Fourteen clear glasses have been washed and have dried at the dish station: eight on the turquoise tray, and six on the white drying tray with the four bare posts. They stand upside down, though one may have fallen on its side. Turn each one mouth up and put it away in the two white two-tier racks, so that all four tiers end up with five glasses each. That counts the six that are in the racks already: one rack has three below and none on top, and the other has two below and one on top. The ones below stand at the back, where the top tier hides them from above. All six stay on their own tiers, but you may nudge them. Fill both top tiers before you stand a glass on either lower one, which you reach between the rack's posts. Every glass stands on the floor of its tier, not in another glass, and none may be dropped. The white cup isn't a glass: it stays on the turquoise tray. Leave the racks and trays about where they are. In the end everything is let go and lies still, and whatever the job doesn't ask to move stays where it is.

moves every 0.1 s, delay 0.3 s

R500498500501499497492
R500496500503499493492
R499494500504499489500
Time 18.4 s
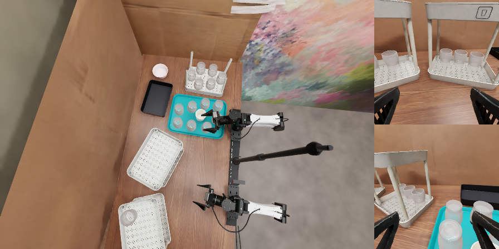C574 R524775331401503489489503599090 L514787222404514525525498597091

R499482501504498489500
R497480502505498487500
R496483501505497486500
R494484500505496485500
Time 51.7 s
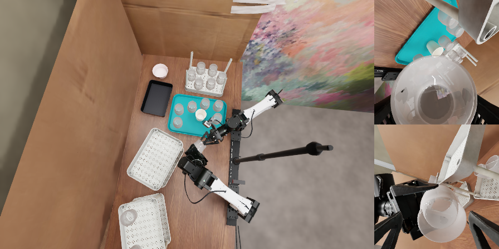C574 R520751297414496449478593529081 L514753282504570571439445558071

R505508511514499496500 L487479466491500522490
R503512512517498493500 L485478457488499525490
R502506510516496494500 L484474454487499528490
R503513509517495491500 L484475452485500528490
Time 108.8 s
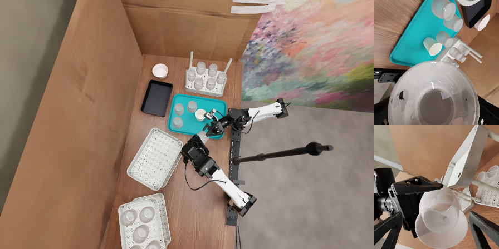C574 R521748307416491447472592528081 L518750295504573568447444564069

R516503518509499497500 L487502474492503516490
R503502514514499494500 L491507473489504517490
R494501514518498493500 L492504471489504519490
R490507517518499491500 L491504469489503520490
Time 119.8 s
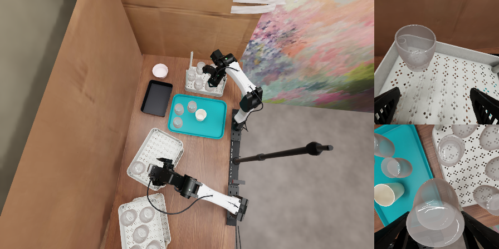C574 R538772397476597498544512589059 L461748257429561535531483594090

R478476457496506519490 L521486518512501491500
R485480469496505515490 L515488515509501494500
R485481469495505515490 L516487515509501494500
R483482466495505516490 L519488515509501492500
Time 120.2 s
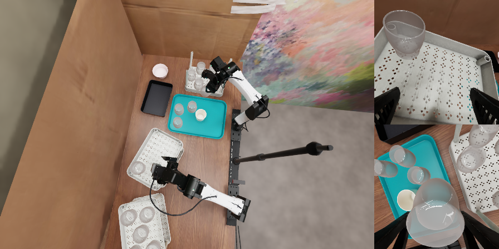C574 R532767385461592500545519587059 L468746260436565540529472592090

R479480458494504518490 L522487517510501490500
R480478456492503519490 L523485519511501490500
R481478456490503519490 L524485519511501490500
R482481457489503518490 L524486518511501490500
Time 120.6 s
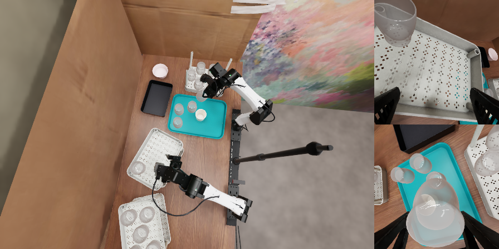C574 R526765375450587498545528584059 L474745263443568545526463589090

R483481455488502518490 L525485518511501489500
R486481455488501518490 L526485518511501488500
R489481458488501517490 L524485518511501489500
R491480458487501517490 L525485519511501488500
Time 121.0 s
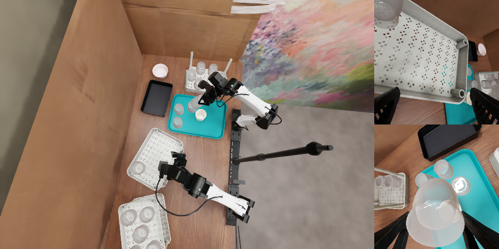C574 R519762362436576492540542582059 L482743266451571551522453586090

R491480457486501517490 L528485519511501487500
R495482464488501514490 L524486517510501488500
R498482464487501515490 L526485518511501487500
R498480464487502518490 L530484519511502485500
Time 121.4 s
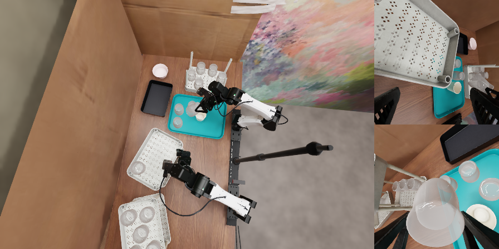C574 R514760349424563484531556577059 L490741270461572558516444581090

R501478462485501520490 L535483521512502483500
R505477465484501519490 L535481521513503482500
R508478470483502518490 L535481520513502481500
R510478473482502519490 L534481520512503480500
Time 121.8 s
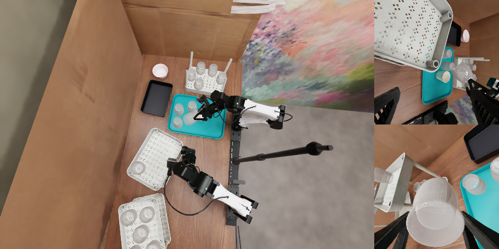C574 R511757335415546474517569570059 L498738274473572564508436576090

R512478480482502518490 L532485519511503479500
R513479484481503517490 L527489519511502479500
R514479489481503516490 L522498521509502478500
R514480492482502515490 L520503521507502478500
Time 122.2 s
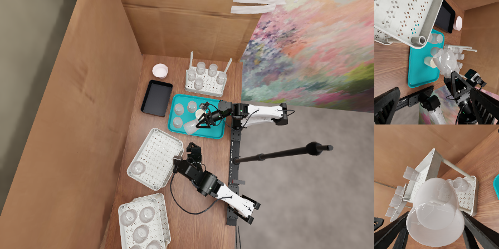C574 R513754322410523464497582557059 L508734278487568572497427569090

R511482500486504511490 L515506518505502481500
R508483503490504508490 L507510517502502486500
R506483505493504508490 L502513517501501491500
R506482505494504509490 L498515517499501493500
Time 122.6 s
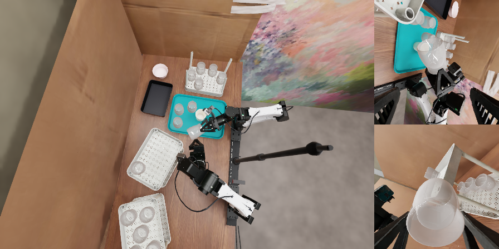C574 R517752315409502458483590541059 L515731282500563578484423562090

R507482505495504509490 L498518515498501493500
R507483504495503508490 L497517514498500494500
R506482505496503508490 L495520515497500494500
R506482505496503508490 L496521514497500494500
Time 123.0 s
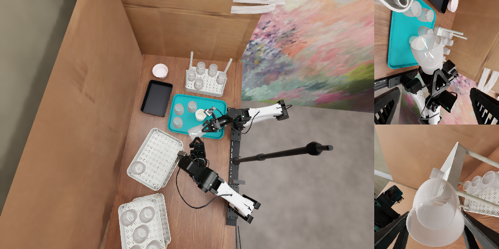C574 R518751314409495458480592534059 L516731285504560580481422560090

R505483505497503508490 L495519513497500494500
R505483506498504507490 L495518510496500494500
R504484507499504506490 L495516509496500495500
R504484507499504506490 L495515509497500495500
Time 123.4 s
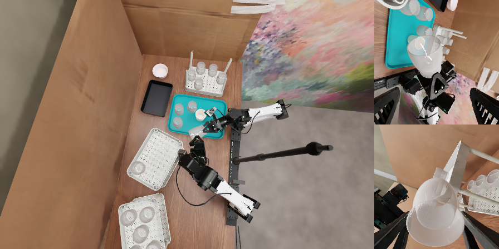C574 R519751313410491458477592530059 L517733287504560580481422559090

R503485507499504506490 L495514508497500496500
R503485507499504506490 L496514508497500496500
R502487506500503505490 L496512506497500497500
R501491504500502503490 L497507503
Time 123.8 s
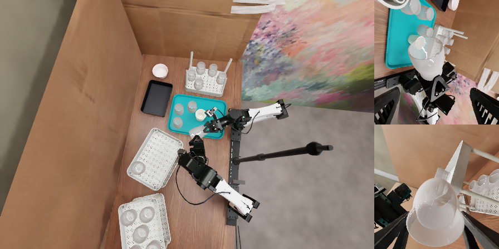C574 R520750313410490458476593529059 L516734287505560580480422560090

R501493502 L498502501
R501493501
R501494501
R501495500
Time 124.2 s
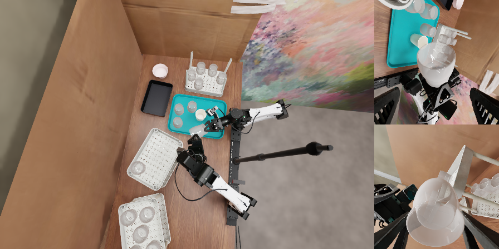C574 R520749314409487461474592529059 L515737289508562578478425562090

R501495500 L500498500
R501495500 L500498500
R501495500 L500498500
R501495499
R501495499
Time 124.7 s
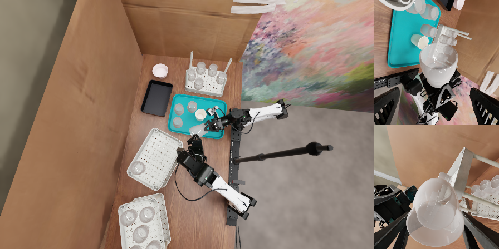C574 R520748314409487461474592530059 L515737289507562578477425562090

R501495500
R500497500
hold
hold
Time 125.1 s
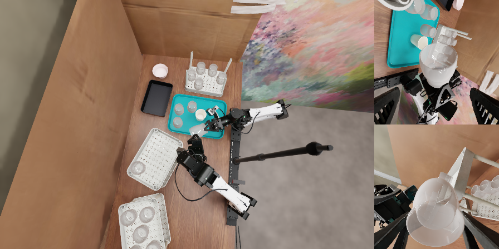C574 R521748314409486461474592530059 L515737289507562578478425562090

hold
L500504509502502497500
L501508518503504495500
L500515525502504495500
L501520527501503495500
L503523526500501496500
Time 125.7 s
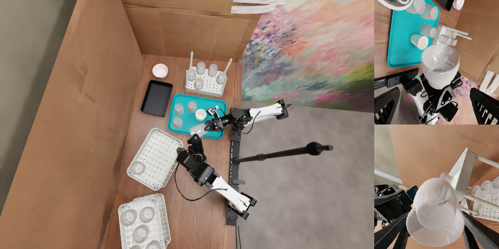C574 R521747314409486461473592530059 L515737290508562578478425562090

L504527524498500496500
L504528521497499496500
L502526518497498497500
L501519509497498498500
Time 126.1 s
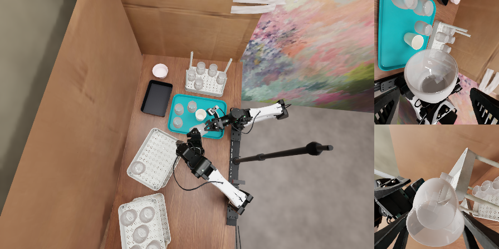C574 R521747314409485461473591530059 L515741299511559580479423560090

L500513503498498498500
L499510499498499498488
L499510499498499498488
L500509499498499498493
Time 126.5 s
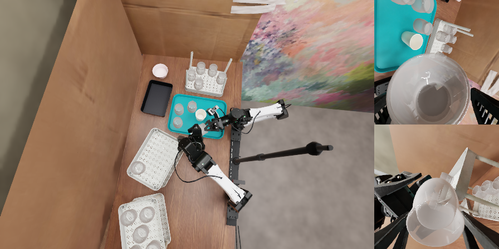C574 R521747314409485461473591530059 L516745305512560579479424561090

L500509499
L500509499
L500508499
L500506499499500499474
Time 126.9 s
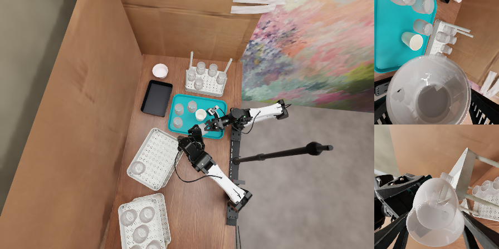C574 R521747314409485461473591530059 L516745305511560579478424561078

L500503500500500500474
L500502499500500500483
L500502499500500500483
L501501499500500500483
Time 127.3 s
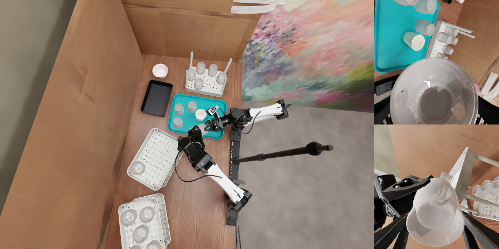C574 R521747314409486461473592530059 L516747305511561579477425562070

R500499500500500501524
R501498500500500501524
R501500500500500500516
R500503501 L501495500
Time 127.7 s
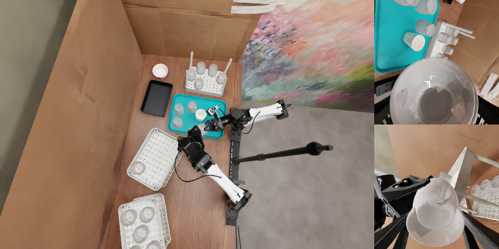C574 R520747314409486461473592530062 L516747305511561579476425561070

R499503501 L501495500
R499503501 L501495500
R506506503 L492489495503501502490
R512509506501500498500 L483483491504502503490
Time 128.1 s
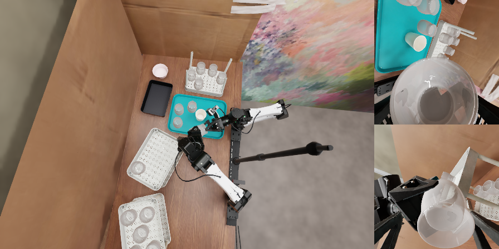C574 R521746314409485460472591529082 L516749305512562578476426562070

R521510510 L479481487502502510490
R526512513501500497500 L476479486502501518490
R513512517505503492500 L485487486499502520490
R499508520508506488500 L493491486497503520490
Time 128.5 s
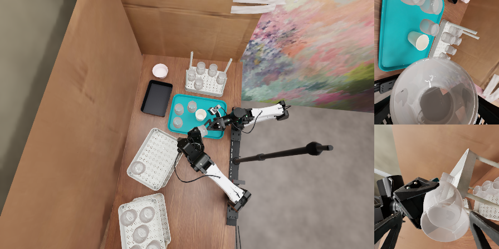C574 R524746316409484462471591530082 L515749303512563577476427564070

R489507523509508485500 L497489485497503521490
R484515525510509482500 L499486484497503522490
R483519529509509481500 L499483484497503523490
R484518532509509481500 L500482486497504523490
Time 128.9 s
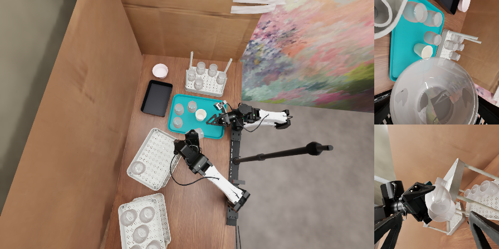C574 R529745324405492470481591536082 L510750299504568574487427568070

R486515536508509481500 L499483486497504523490
R487513537508509481500 L497484485497504523490
R489511539508508481500 L495483485497503523490
R491509541507507482500 L494482485497503523490
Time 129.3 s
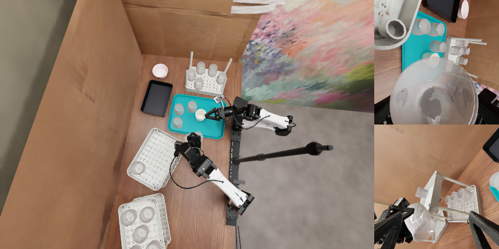C574 R525748335402514484506590544082 L509749295493572570502430572070

R494508531506505487500 L496483489498502518490
R496508530506503488500 L496483489498502517490
R498509534505504486500 L496483489498502517490
R498507536504504486500 L496484489498502517490
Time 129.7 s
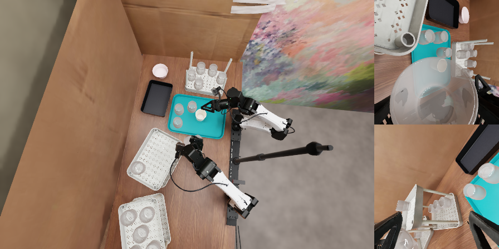C574 R523748349406534499529583547082 L508749290483573566516437575070

R499510538504504486500 L496482488499502517490
R503511539505504486500 L496482488499502517490
R505510542505505485500 L495482488498502516490
R503508529504503489500 L496483490499501513490
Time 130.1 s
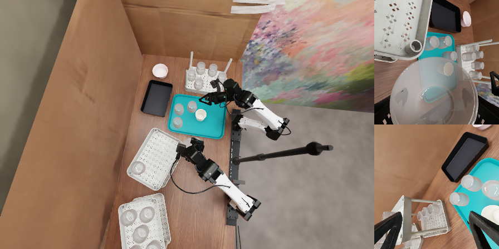C574 R522747361412547508544576547082 L507749287475574563525443578070

R505511532504503488500 L495483490499501513490
R510513536503504486500 L495484489499501514490
R511514545504505484500 L494483488499501516490
R509514535503503487500 L495482489499500514490
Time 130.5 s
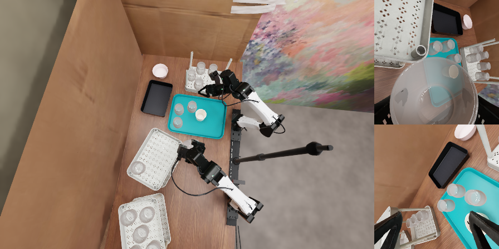C574 R523747372419556514556568547082 L506748285469573560533448579070

R512516534503502487500 L494482488499500514490
R516517536502502486500 L493482488499500515490
R518518542502503484500 L493483486498500516490
R513518530501502487500 L494483488499500513490
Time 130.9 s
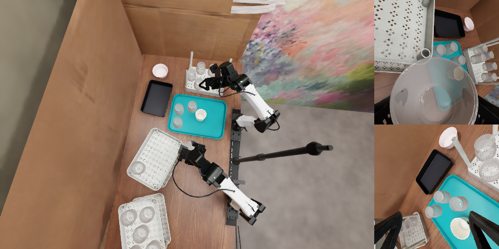C574 R526748384427565521566559546082 L505747282463572559538454580070

R515520528501501487500 L494483488499500514490
R520521530500502485500 L493482488498500515490
R524524537499503483500 L493483486497500516490
R518523527499502487500 L493483488499499513490
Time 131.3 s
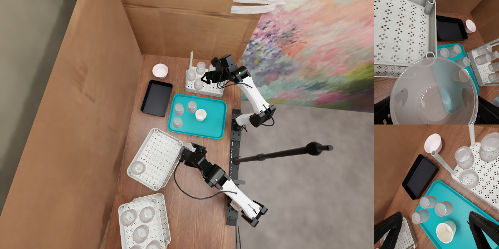C574 R530749395436573525574549545082 L504747280457570557544461581070

R521525525498502486500 L494482488499499514490
R525526525497502485500 L494483488498499514490
R529530532496503483500 L494482486497499516490
R522527523496502486500 L494482488498499513490
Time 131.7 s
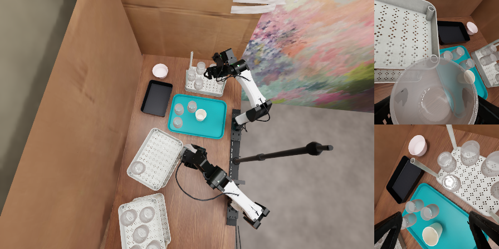C574 R535752404446580528581539544082 L503746278452567556549467581070

R524528520496502486500 L494482488498499513490
R529529519495502485500 L494482488498499514490
R534534524494503483500 L494482486497499516490
R526531517494502486500 L495483488498499513490
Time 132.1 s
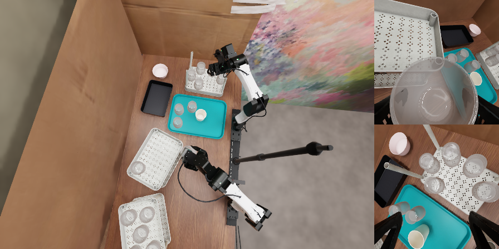C574 R542757412458586529587529541082 L503745276447565554552475582070

R526533513493502486500 L494483489498499513490
R529534511492503486500 L493483489497499514490
R534539513490504485500 L493484488497498514490
R532544511489504485500 L492483489496498515490
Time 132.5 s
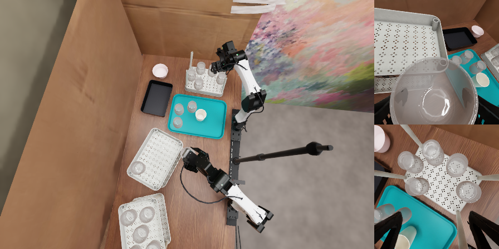C574 R549763419469591527591519538082 L502745274441562553555483582070

R528542508490504486500 L491481491497498514490
R524538504491503488500 L491482493497498513490
R522536502491503490500 L492482494498498511490
R519536499491503491500 L494483494498498510490
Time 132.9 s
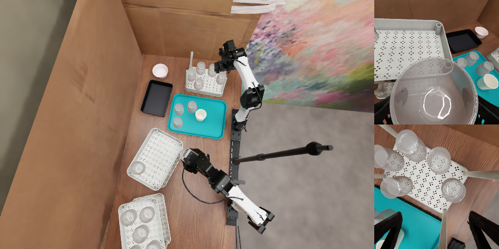C574 R557771423481596523594510533082 L500744272436558550557491582070

R514536497491502493500 L492483497500499508490
R510535495491501495500 L491483500501499507490
R509534494491501496500 L490483502501499506490
R508534494491501496500 L488483503501499506490
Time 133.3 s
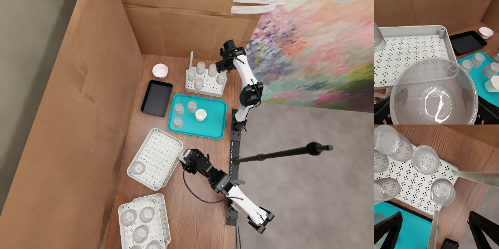C574 R561776426489597522595504531082 L498743271432556548557498582070

R508534493491501496500 L486482504502499506490
R507534493491501496500 L485477504503499506490
R507532492491501496500 L486474504503499507490
R507529491491501497500 L489473503504499507490
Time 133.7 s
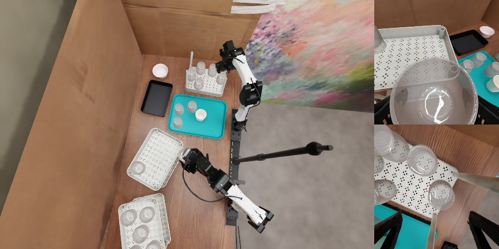C574 R561779428490597522595503531082 L497744272433556548558500582070

R508527490492501497500 L491476500503499506490
R508526490492501497500 L492476500504499506490
R508525490492501497500 L492476500504499506490
R507523490492501497500 L492477499504498506490
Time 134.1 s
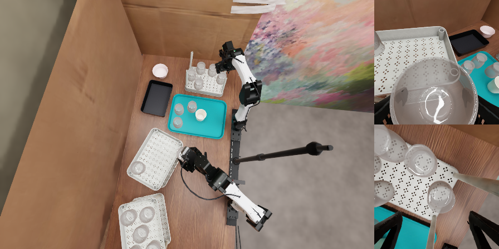C574 R561781428490597522595503531082 L496744273433556548558501581070

R506519492493501497500 L493481499503499505490
R504512495495500498500 L496489498501499503490
R503506497 L498495499
R502502498
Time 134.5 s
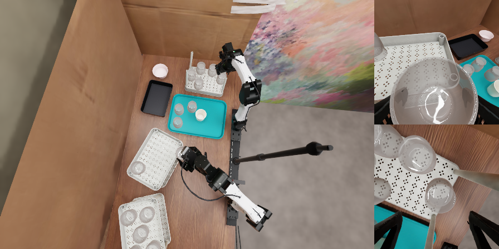C574 R562785427491598518595503530082 L494740274431553549558501581070

R500501498
hold
hold
hold
